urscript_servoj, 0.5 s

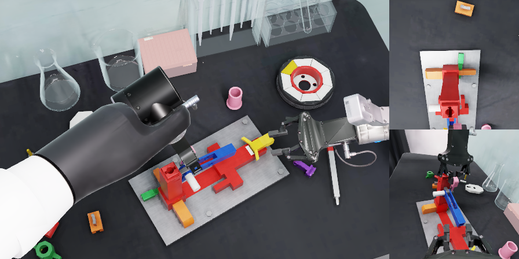R joints 72 53 -106 -64 72 -36 58, 472 -156 157, 14 96 -25, 98 -10 17, 26. L joints -102 14 114 -70 107 -54 32, 488 11 161, 6 -20 -98, 95 31 -1, 13. Camera 93 86 1089, 42 -10 -90, -23 -97 0
servoj([1.2622, 0.9299, -1.8477, -1.1094, 1.2627, -0.6370, 1.0048]) # right
rq_move(158) # right
servoj([-1.7860, 0.2361, 1.9966, -1.2264, 1.8661, -0.9414, 0.5636]) # left
rq_move(209) # left

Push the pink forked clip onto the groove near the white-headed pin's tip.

rq_move(163) # right
servoj([-1.8099, 0.2230, 2.0593, -1.2256, 1.8047, -0.8978, 0.5413]) # left
rq_move(255) # left
